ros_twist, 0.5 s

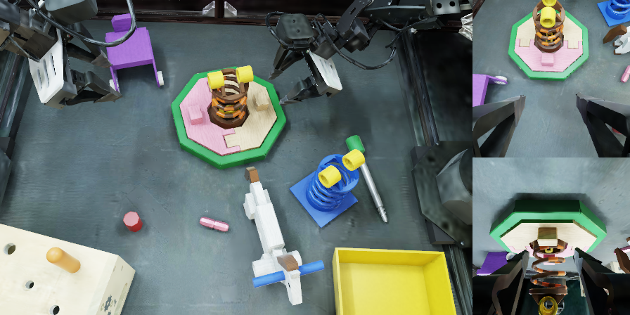R 186 -117 81, -17 61 -77, -96 -27 0, 54. L 101 158 207, 20 -62 -76, -95 -31 1, 50. Camera -261 -11 699, 44 -4 -90, 1 -100 5

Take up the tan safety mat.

right_twist: {linear: {x: -0.007, y: 0.029, z: -0.034}, angular: {x: 0.00, y: -0.01, z: 0.03}}
right_gripper: {position: 0.054}
left_twist: {linear: {x: 0.000, y: 0.000, z: 0.000}, angular: {x: 0.00, y: 0.00, z: 0.00}}
left_gripper: {position: 0.050}
